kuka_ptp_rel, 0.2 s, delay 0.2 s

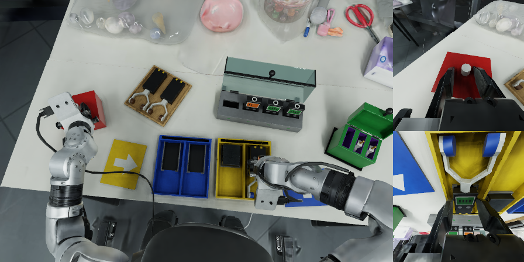R joints -91 -64 102 -23 -37 -13 50, 260 -122 32, 28 3 -96, -7 100 1, 40. L joints -15 42 17 -4 -58 43 43, 334 376 73, 69 53 -50, 61 -80 -2, 35. Camera 94 17 692, 34 5 -94, 15 -99 0

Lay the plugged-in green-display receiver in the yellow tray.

R: PTP_REL {A1 0.07, A2 0.13, A3 0.10, A4 -0.01, A5 0.03, A6 0.15, A7 0.02}
R: GRIP(29.1)
L: PTP_REL {A1 0.11, A2 0.00, A3 0.08, A4 -0.14, A5 -0.08, A6 0.07, A7 0.08}
L: GRIP(34.4)
